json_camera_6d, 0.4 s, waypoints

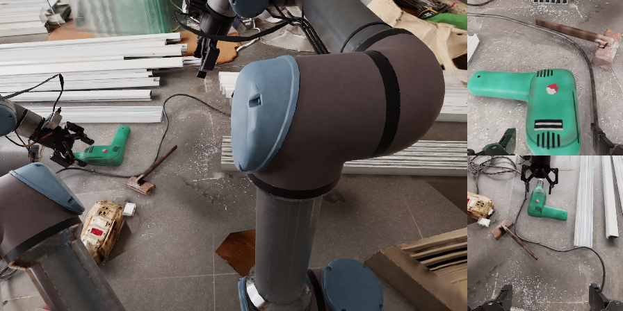R -98 -246 833, -40 61 68, -16 -78 60, 87. L -478 -3 992, 62 46 64, 4 79 -61, 88. Camera 819, 0 -61 -79
{"right": {"position": [-0.098, -0.246, 0.833], "rotation": [-0.901, -0.128, -0.414, -0.164, -0.783, 0.600], "gripper": 0.087}, "left": {"position": [-0.478, -0.003, 0.992], "rotation": [0.785, -0.404, -0.470, 0.045, 0.793, -0.607], "gripper": 0.088}}

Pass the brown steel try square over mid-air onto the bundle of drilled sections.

{"right": {"position": [-0.098, -0.247, 0.833], "rotation": [-0.901, -0.128, -0.414, -0.165, -0.783, 0.600], "gripper": 0.087}, "left": {"position": [-0.489, -0.057, 0.920], "rotation": [0.786, -0.402, -0.470, 0.044, 0.794, -0.606], "gripper": 0.088}}
